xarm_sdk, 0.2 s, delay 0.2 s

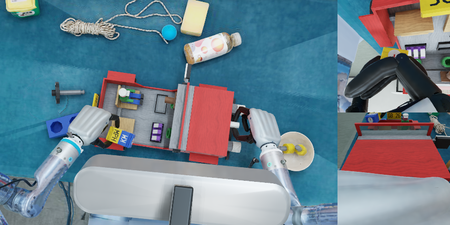R 376 -162 120, 2 86 -50, 100 -3 0, 16, tips -28 100 106, -50 114 131, -53 87 95, -55 85 65, -70 83 53. L 310 174 124, -23 -65 -72, 96 -27 -6, 40, tips 23 97 120, 45 125 139, 38 76 82, 48 74 63, 62 70 51. Camera 222 6 1112, 17 2 -99, 12 -99 0
right.set_servo_cartesian([376.1, -162.5, 120.0, -179.5, -59.7, 88.1])
right.set_gripper_position(142)
right.move_thumb(-28.1, 100.4, 105.6)
right.move_index(-50.3, 113.6, 131.3)
right.move_middle(-52.5, 86.8, 95.1)
right.move_ring(-55.1, 84.7, 64.8)
right.move_little(-70.4, 82.6, 53.0)
left.set_servo_cartesian([309.7, 173.7, 123.9, -175.6, 43.4, 77.2])
left.set_gripper_position(356)
left.move_thumb(23.3, 96.8, 120.3)
left.move_index(44.8, 125.4, 139.5)
left.move_middle(38.1, 75.7, 82.3)
left.move_ring(48.3, 74.5, 63.3)
left.move_little(62.3, 70.0, 51.0)

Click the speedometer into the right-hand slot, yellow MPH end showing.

right.set_servo_cartesian([376.3, -162.3, 120.3, -179.6, -59.7, 88.2])
right.set_gripper_position(0)
right.move_thumb(-28.6, 100.2, 106.5)
right.move_index(-50.2, 113.4, 131.2)
left.set_servo_cartesian([324.7, 122.6, 120.8, -169.7, 42.6, 87.8])
left.set_gripper_position(0)
left.move_thumb(23.3, 96.8, 120.4)
left.move_index(44.7, 125.0, 139.4)
